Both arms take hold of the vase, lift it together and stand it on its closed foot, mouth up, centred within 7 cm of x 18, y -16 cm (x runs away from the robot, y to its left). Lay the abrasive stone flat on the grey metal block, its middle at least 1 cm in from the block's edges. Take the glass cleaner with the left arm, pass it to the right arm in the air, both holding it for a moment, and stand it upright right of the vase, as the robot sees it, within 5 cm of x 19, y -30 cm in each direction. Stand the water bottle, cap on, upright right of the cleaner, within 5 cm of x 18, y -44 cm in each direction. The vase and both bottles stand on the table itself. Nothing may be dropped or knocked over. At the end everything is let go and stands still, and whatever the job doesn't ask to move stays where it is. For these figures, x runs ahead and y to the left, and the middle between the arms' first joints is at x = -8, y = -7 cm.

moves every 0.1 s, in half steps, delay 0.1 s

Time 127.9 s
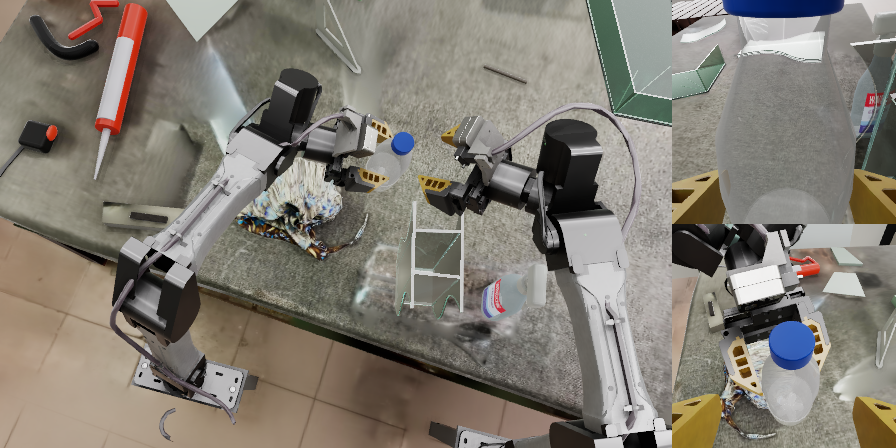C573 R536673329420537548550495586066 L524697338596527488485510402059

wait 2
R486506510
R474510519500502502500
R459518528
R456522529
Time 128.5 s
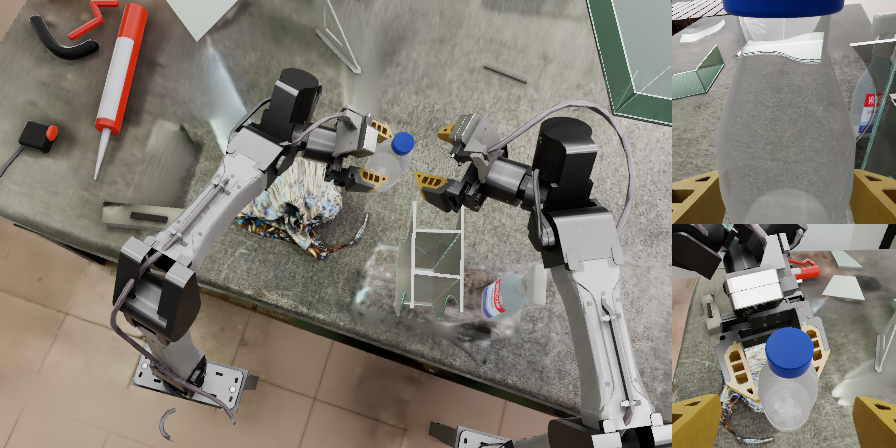C573 R534673331420535548550494587066 L524697338596527488484510402059

R461526528494506501500
R476518522494506501500
R482510519496508501500
R483504516499506502500
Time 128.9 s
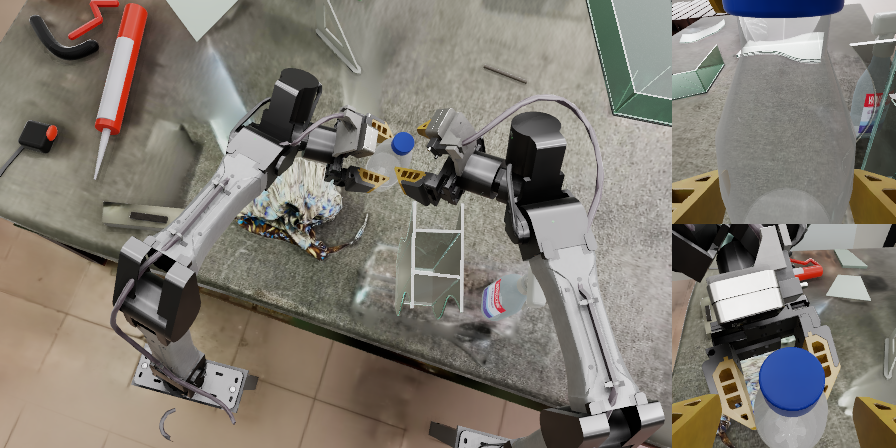C573 R528677335420536548550496587066 L524697338596527488484510402059

R481502517
R481504515
R483504514
R486502511
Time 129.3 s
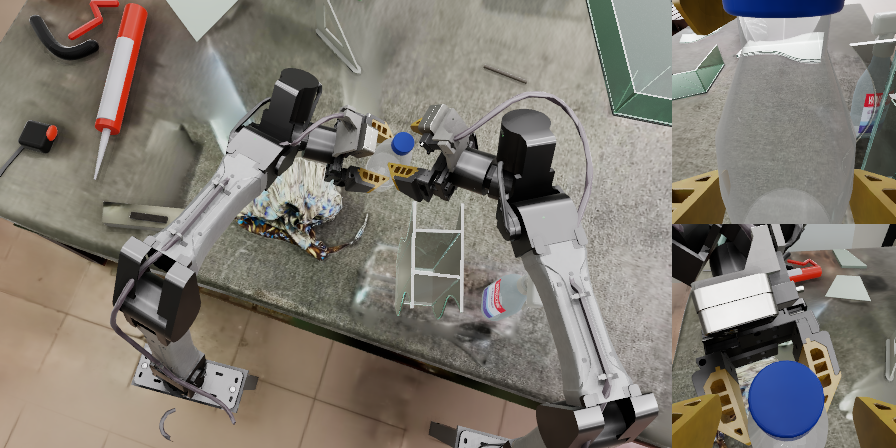C573 R526678337420535548550497586066 L524697338596527488484510402059

R486502511
R487502513
R488500511
R492500508
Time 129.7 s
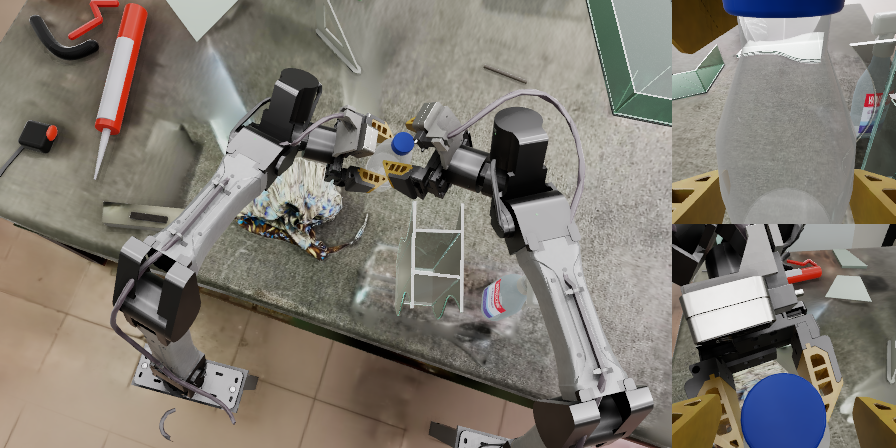C573 R524679338420535548550497586066 L524697338596527488484510402059

R495498505
R495496503500504500460
R495496503500504500460
R495496503502504501460
